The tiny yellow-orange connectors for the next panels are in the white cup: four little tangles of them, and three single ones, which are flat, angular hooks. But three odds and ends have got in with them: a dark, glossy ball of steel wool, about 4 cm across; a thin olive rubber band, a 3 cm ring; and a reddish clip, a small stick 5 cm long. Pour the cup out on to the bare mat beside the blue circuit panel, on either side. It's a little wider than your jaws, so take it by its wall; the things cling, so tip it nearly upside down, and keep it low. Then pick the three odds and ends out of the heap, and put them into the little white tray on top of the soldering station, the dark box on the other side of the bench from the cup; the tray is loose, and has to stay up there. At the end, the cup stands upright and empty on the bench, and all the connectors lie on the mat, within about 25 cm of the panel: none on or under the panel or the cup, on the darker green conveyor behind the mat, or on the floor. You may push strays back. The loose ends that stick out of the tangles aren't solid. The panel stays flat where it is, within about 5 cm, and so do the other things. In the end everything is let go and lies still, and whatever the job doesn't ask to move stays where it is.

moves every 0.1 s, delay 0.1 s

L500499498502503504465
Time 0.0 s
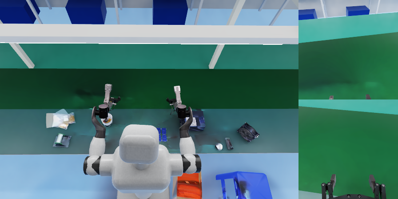C557 R550798448490559580599499514071e567788322 L434794445510557582599500488071e418787319

L499498496504507508465
L499499493505511512477
L498499492505512514494
L499500491506513515500
L499499491506513515500
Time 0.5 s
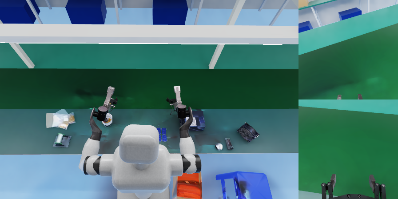C557 R550798448490559580599499514071e567788322 L433793443514551585593522472037e405783315

L499500491506513515500
L499499491506513515500
L499500491506513515500
L499500491506513515500
L499500491506513515500
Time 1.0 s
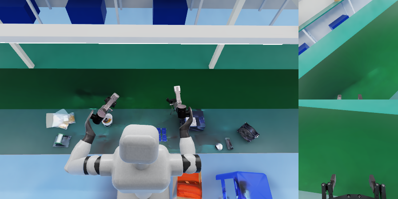C557 R550798448490559580599499514071e567788322 L432792439520546586575549456037e391774310

L499500491506513515500
L499500490506513515500
L499500490505512515500
L499500491505512515500
L500499491506513514500
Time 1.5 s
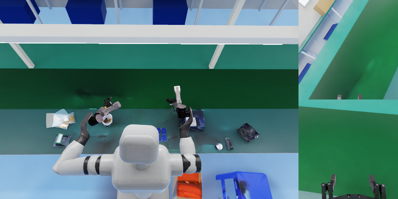C557 R550798448490559580599499514071e567788322 L432790435527544586548571448036e380764306

L499500491506513514500
L499501490506513515500
L499501490506513515500
L499501490506512514500
L498501491506512514500
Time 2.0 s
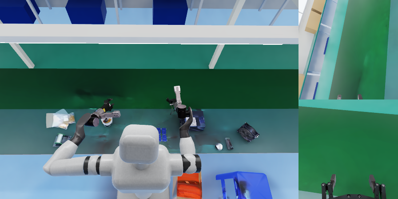C557 R550798448490559580599499514071e567788322 L432790431536542583515585450036e374754304

L499502491506513515500
L498502491506512515500
L497502491507512514500
L498502491507512514500
L497505490506511514500
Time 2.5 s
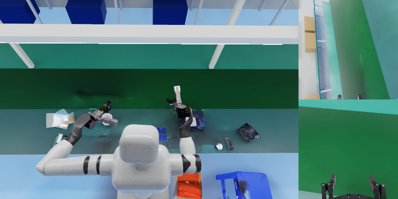C557 R550798448490559580599499514071e567788322 L431790426543543579480590462036e370745303

L498504490507512514500
L498504490507512514500
L497505490507512514500
L497505490507512514500
L497505489507511514500
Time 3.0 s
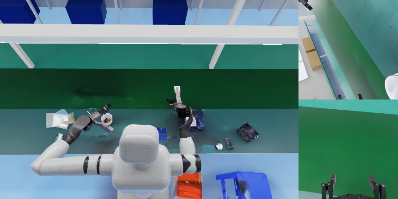C557 R550798448490559580599499514071e567788322 L431791422549544575451585482036e368738302

L497505489508511514500
L499506489508512513500
L499506488507512513500
L497507489507512514500
L498506489508512514500
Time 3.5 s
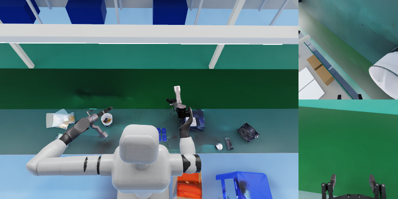C557 R550798448490559580599499514071e567788322 L430793417553546571429570507036e366732301

L498506489508511513500
L497506489508511513500
L498506489508512513500
L499506489508512514500
L498506489508511514500
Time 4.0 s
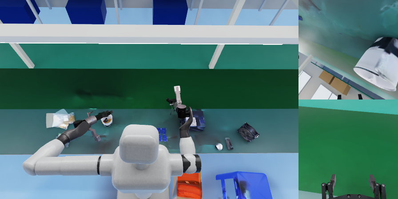C557 R550798448490559580599499514071e567788322 L429795412555550567418547533036e366727301

L499505488508512513500
L499506488508512513500
L499506489508511513500
L499505490507511512500
L499504491506509510500
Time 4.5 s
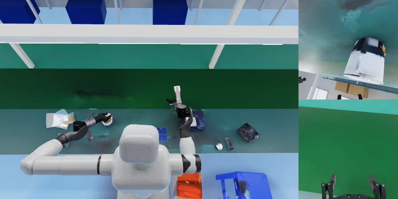C557 R550798448490559580599499514071e567788322 L428798406556554563419520555036e365722301

L499503493505507508500
L500504492505507508500
L500504492505508508500
L500504491505508509500
L500503495503505505500
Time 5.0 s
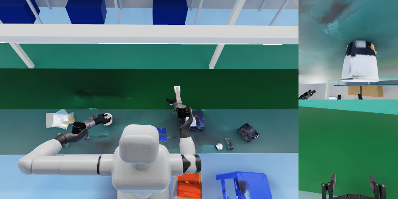C557 R550798448490559580599499514071e567788322 L427799403555557560426501567036e365719301

L501501497
L500501499
hold
hold
L507514497
L513527494
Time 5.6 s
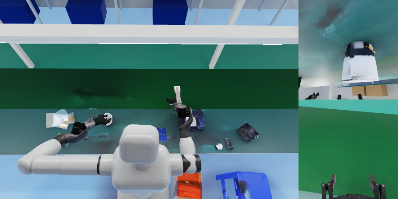C557 R550798448490559580599499514071e567788322 L428801402556557560427499568036e365720301

L513525493
L506520497
L501520500
L500514499500499500464
L500505499500499500464
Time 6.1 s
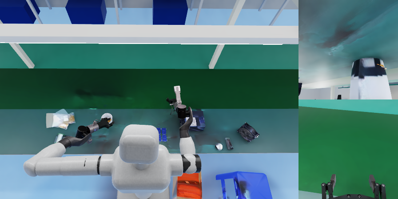C557 R550798448490559580599499514071e567788322 L431811401556557560427500568024e366730300

L500500500500500500477
L501500499500500500495
L501500499500500500495
L501500500500500500495
L504488502498499499495
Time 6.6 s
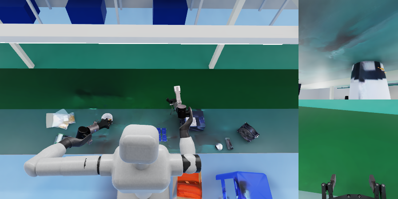C557 R550798448490559580599499514071e567788322 L431811401555557561426500568006e366730300

L506476504497498497495
L510472508496494494495
L511477509493490492495
L513480508491489490495
L513479510492489490495
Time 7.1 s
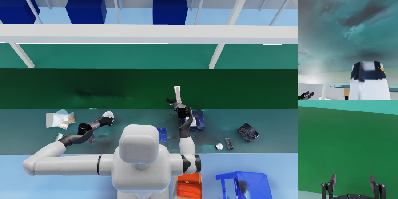C557 R550798448490559580599499514071e567788322 L436802403554558561419518556006e366728301

L513479510492490490495
L514479509492490490495
L508486507496494494495
L504493503
L500498501
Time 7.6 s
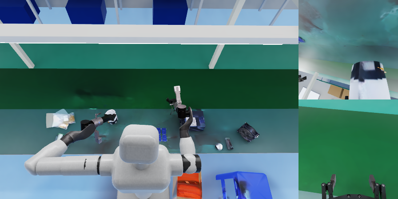C557 R550798448490559580599499514071e567788322 L440795406554558562416534542006e366730301

L500498501
L500498502
L500499502
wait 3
L504501503496494495495
L509503505492489490495
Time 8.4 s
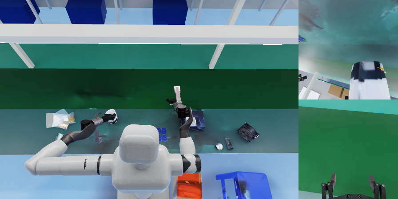C557 R550798448490559580599499514071e567788322 L440795407553558562415537538006e367733302

L513503506491488488495
L513502506491488488495
L513502506491488488495
L513503506491488488495
L513502507491488488495
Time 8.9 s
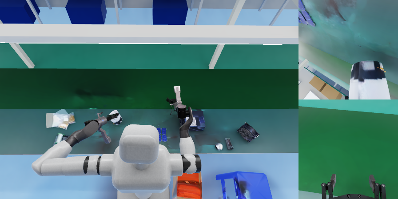C557 R550798448490559580599499514071e567788322 L446798410551557565420559511005e369743303

L512502507491488488495
L512502508491488488495
L512503507491487487495
L513503507491487487495
L513504506490488488495
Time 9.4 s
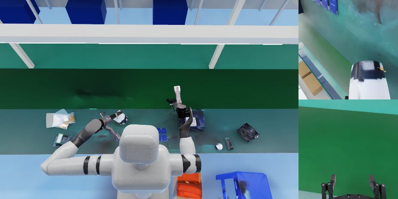C557 R550798448490559580599499514071e567788322 L452799414548557566436575482005e374754305

L512503507491488488495
L512502507491487488495
L512503506491487487495
L512502506491488487495
L510503505491488487495
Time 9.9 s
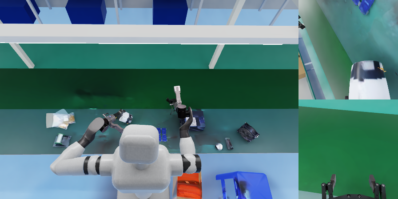C557 R550798448490559580599499514071e567788322 L457801417546558568461581457005e381765307

L510502506492487487495
L510503505492487487495
L510504503492487487495
L508504503492487487495
L509504503492487487496
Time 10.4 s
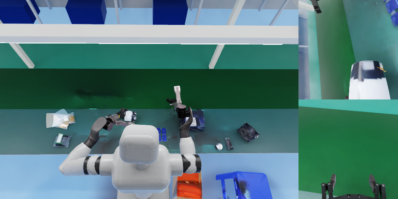C557 R550798448490559580599499514071e567788322 L461802420543557571493580440005e389774307

L508503503492487487495
L508503503492487486496
L506503503493487486495
L506503503493487486496
L507503502493487487495
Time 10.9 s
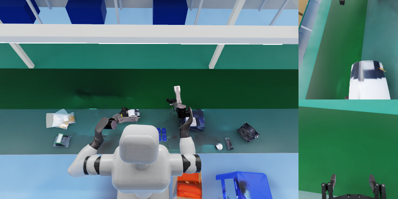C557 R550798448490559580599499514071e567788322 L464803422539556573527569433005e399781306

L507502503493486487496
L507503502493487486495
L507503501493487486495
L504504495495488485495
L503504489497489483495
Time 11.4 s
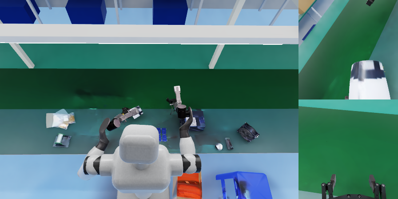C557 R550798448490559580599499514071e567788322 L467804423535554576558552437005e411787301

L499505482498491485495
L498505479500493487496
L497505478501495488495
L497506477501496489495
L496505478502496490496
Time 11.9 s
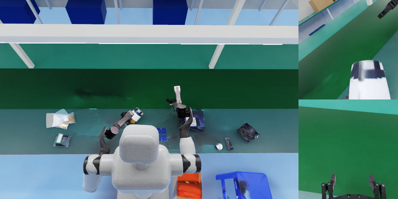C557 R550798448490559580599499514071e567788322 L466806414538544581575536445005e420788285

L497505478502496490496
L496505478501496490496
L496505478501496490496
L496505479502496490496
L496505478502496489496
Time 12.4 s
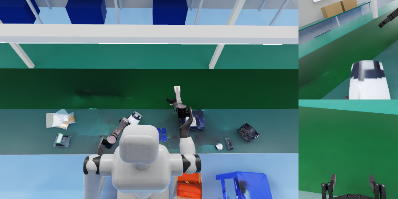C557 R550798448490559580599499514071e567788322 L464807404539533586584525452005e424784269

L495504477504496487496
L495503477505497487496
L496505484502498492496
L497502487504499492496
L498496488507499490496e494492491
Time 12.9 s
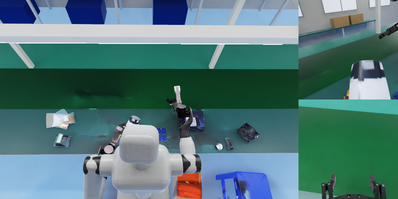C557 R550798448490559580599499514071e567788322 L463806396541516590590512457005e427779259

L497500487506499491496e493493493
L501501491503500495496
L501502493502500496496
L501498493504500494496
L500499492504500494496
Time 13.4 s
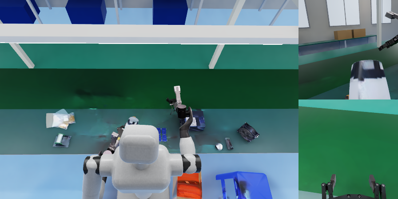C557 R550798448490559580599499514071e567788322 L462804392540503591591505459005e426777256

L500500492503500494496
L500499492503500494496e495498499
L500500494503500496496e494498499
L501502496
L501501498
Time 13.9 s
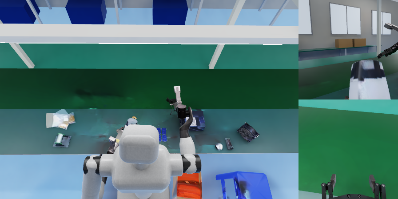C557 R550798448490559580599499514071e567788322 L461804389540495591592501460005e425776256

L502500499
L502500499
hold
hold
hold
R497499497499498500482 L499497501503501507496
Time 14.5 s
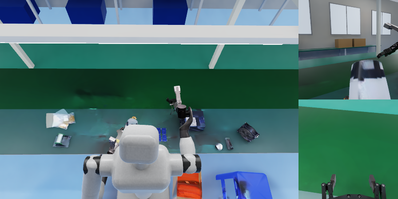C557 R550798448490559580599499514071e568787322 L462804389540495591591501460005e425776256

R493498495498496499482 L497495502506503515496
R490497493498495499487 L495493504507503518496
R488495492498494499500 L495493505507503518496
R487495490497493499500 L495493505507503518496
R487495491497493498500 L494493505507503518496
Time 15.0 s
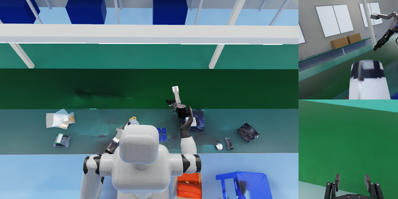C557 R545798443483563576597499523053e571786322 L461802390547499588584532456005e421776257

R488494491498493498500 L494492505508504518496
R487494491498493499500e518492503 L495492506508504518496
R488495491497493499500e529487505 L495492506508503518496
R490495492497493497500 L495492505507503518496
R492495492498493497500 L495493505507503518496
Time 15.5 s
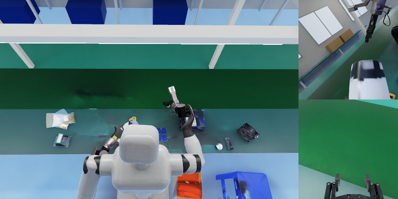C557 R538796438475567569594499535053e580782324 L459799391552505585565563457005e415775259

R490495491498493497500 L495493505508503518496
R489496491498493498500 L494493506508503518496
R490495492498493497500 L494492506507503518496
R488496490497493498500e520481509 L495492505507504518496
R490496491498494498500 L496493505508504518496
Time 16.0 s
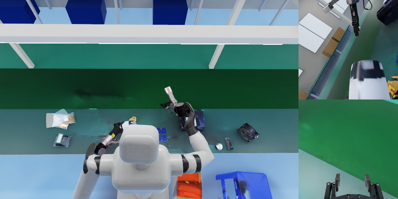C557 R532795433468572562589499546053e591774328 L457797393555513582537585462005e409774261

R490496492498494498500 L495494505508504518496
R488496491497493498500e515481510 L495494505508504517496e483495508
R490496492498493497500 L494494506509504517496
R490496492499493497500 L495495505509505518496
R487498490498493498500 L496495505509505517496
